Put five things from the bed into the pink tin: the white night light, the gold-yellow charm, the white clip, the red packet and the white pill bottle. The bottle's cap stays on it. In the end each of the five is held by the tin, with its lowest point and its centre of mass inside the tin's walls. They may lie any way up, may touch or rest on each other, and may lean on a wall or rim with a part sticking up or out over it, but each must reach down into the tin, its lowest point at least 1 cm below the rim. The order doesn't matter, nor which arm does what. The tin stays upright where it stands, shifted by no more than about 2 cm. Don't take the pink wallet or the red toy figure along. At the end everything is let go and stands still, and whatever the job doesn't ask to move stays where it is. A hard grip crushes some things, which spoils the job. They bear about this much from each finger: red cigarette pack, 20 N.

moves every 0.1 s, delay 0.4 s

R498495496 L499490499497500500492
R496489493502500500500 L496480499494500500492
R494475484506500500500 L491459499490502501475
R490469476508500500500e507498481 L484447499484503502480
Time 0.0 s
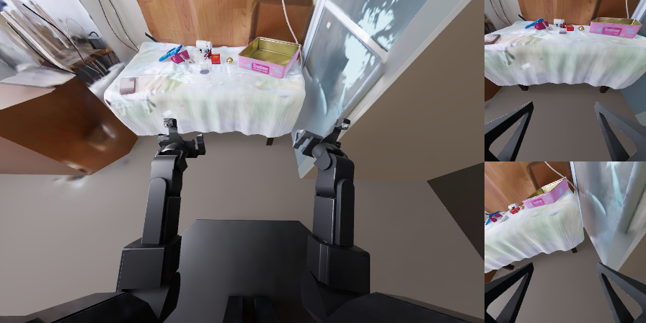C559 R564597337499538592594531488099e561608221 L450599340500538592600499500099e438606225

R485459470513500500500e508497473 L477443500485502504488
R481453467517498498500 L479450499484502503500
R487452465518499499500 L480460496482502503500
R486454465517499500500e503494471 L474463495481506510500
R486458470514499501500e505495478 L468469487475506512500e388329550
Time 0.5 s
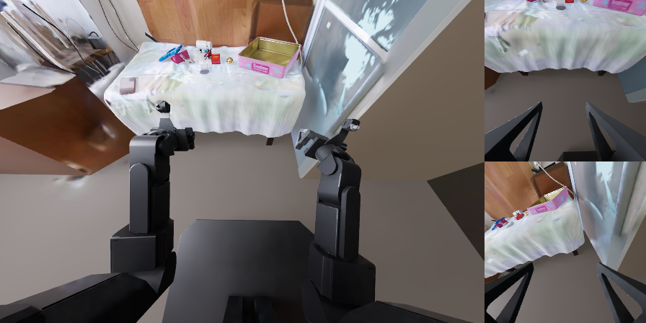C559 R560586330500529596594533490099e561608215 L447587336503567574600500496070e424595239

R485463473512498499500 L462465489477503511500e440357528
R492469478509499499500 L464465492482502508500
R492476480505499500500 L470472491482501504500
R494480486504500500500e507499497 L470482493487499503500e490445490
R494485490503500501500e510500500 L467481500496497504500
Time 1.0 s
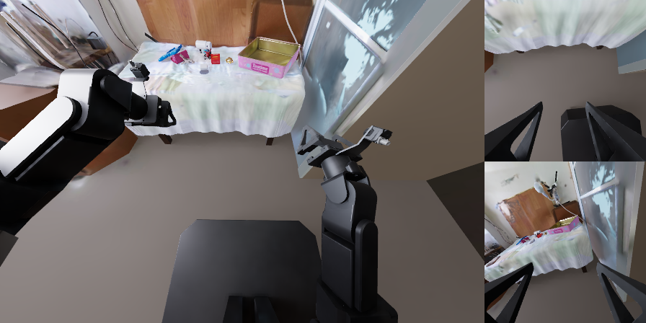C559 R555565315500502600594533499099e562606203 L437569331506591541599499488069e380547264

R493490493502498499500 L480495497496497501500
R497493495 L488501498498498501500
R499496496 L493499500e499489496
R499498498e507500500 L494498501e499489497
R499499498 L494497503
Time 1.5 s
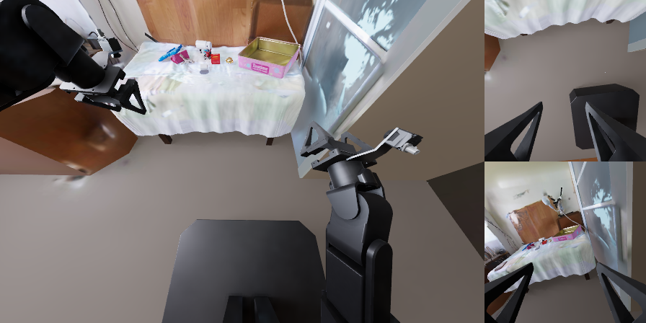C559 R552558309500497600594534501099e563605200 L427560326503598521599500486069e372518262

R498498498 L496499502
R500498498 L496499502
R500499499 L496499502
L496499501
L497499501
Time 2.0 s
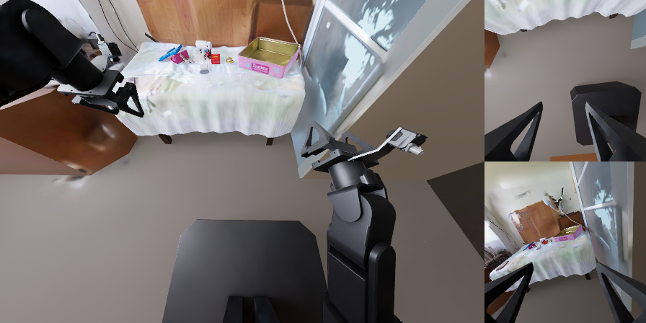C559 R552557309500497600594534501099e564605200 L426561326503598520599500485069e372516261

hold
hold
hold
hold
B505502499
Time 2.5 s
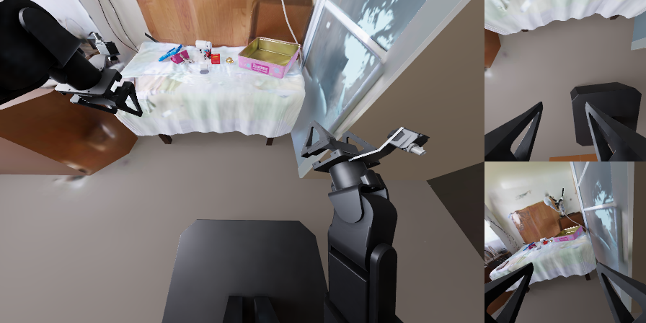C559 R552557308499496600594533502099e564605201 L425560326502598520599500486069e372515261

B510503497
B514505496
B517507495
B519508495
B519508494
B519508494
B519508494
B518508494
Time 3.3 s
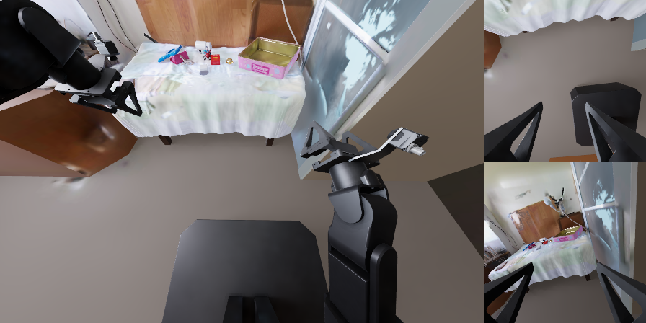C559 R549558310499496600594533502099e563606202 L422561327502598520599500487069e369516262

B518508494
B518507494
B518507494
B519507494
B519508494
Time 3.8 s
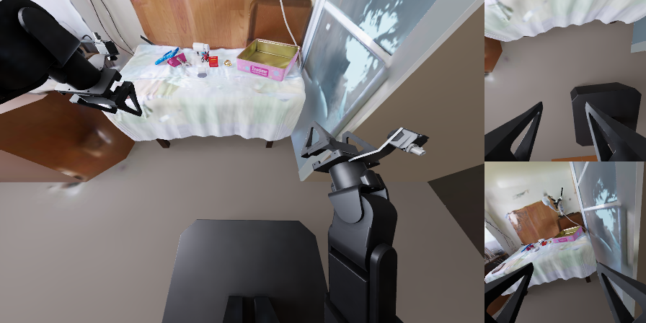C560 R549557308498496600594533503099e563605200 L422561325502598520599500487069e369516260

B519508494
B519508494
B519508494
B518508494
B518508494
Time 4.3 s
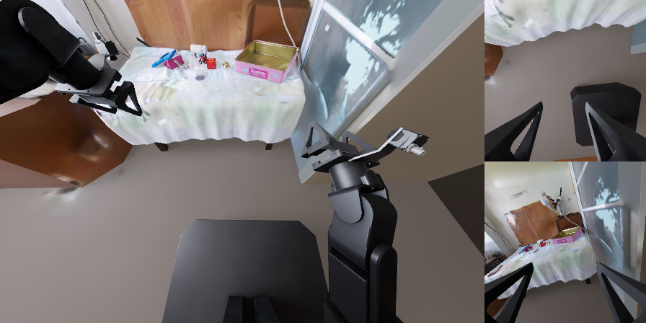C560 R552559307499496600594533503099e566607199 L426563324502598520599500487069e373518258

B518508494
B518508494
B519508494
B519508494
B519507494
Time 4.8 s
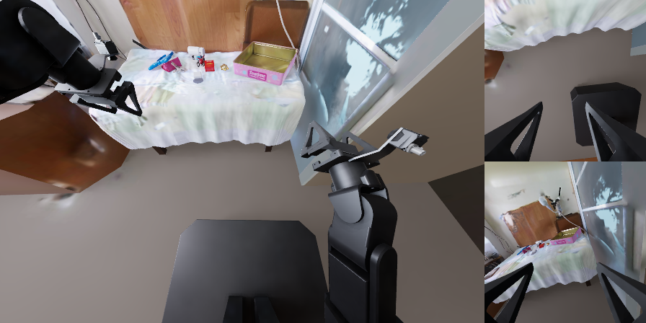C559 R552558308498496600594533503099e566606200 L425562325502598520599500487069e373517259

B519507494
B518507494
B518508494
B518508493
B518508494
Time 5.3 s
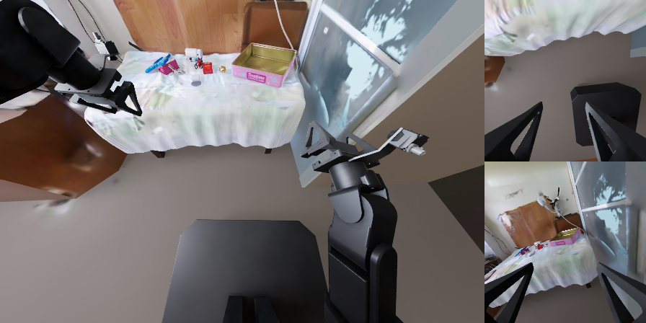C560 R550559309499496600594533502099e564606200 L424562326502598520599500486069e371517261

B519508494
B519508494
B519508494
B519508494
B518508494
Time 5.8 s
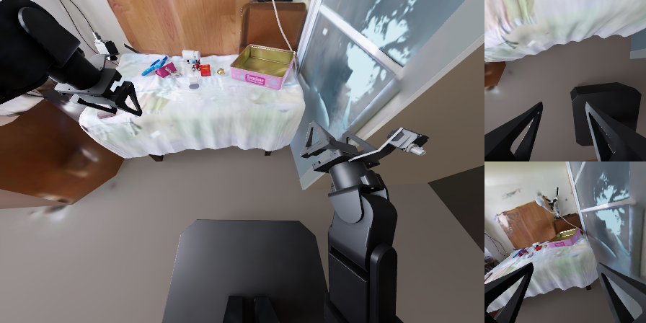C560 R550559308499496600594533502099e563606200 L423562326502598520599500486069e370517261

B518508494
B518508494
B518508494
B519508494
B519508494
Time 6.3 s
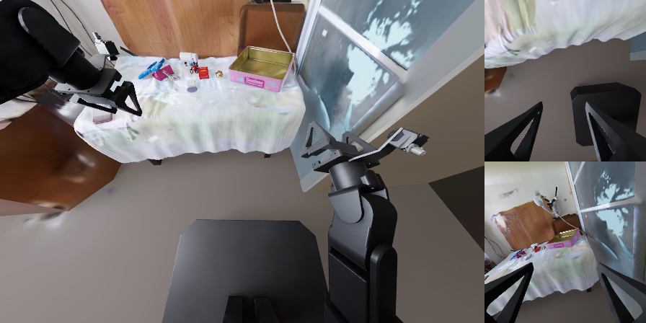C559 R547557306499496600594533502099e561605198 L421560324502598520599500486069e368515258

B519507494
B519507494
B518508494
B518508494
B518508494
